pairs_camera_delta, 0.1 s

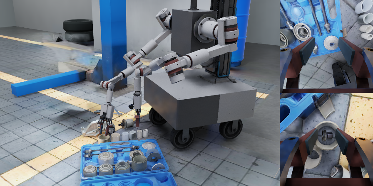R -240 265 1887, -16 98 6, -87 -17 47, 39. L -11 181 1728, 1 94 33, 9 -33 94, 50. Camera 980, 0 -94 -34

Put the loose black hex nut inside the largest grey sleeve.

R: position x=+1 y=-12 z=-2 rotation rx=-0.3 ry=+0.1 rz=-0.1 grip=-1 | L: position x=+0 y=+0 z=+0 grip=+1
